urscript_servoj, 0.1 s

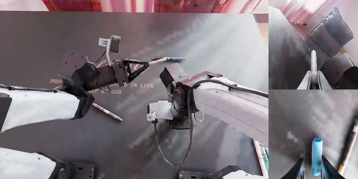R joints 28 89 44 -47 0 -67, 197 -129 14, -3 -2 -100, 100 8 -3, 22. L joints -19 95 27 67 50 -48, 312 -9 179, 37 -93 -1, -61 -25 75, 9. Camera 59 -11 557, 41 6 -91, 7 -100 -3
servoj([0.4802, 1.5488, 0.7666, -0.8205, 0.0029, -1.1706]) # right
rq_move(197) # right
servoj([-0.3260, 1.6544, 0.4700, 1.1645, 0.8708, -0.8353]) # left
rq_move(232) # left

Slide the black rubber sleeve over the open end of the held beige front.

servoj([0.4788, 1.5574, 0.7610, -0.7824, 0.0056, -1.1807]) # right
rq_move(194) # right
rq_move(255) # left
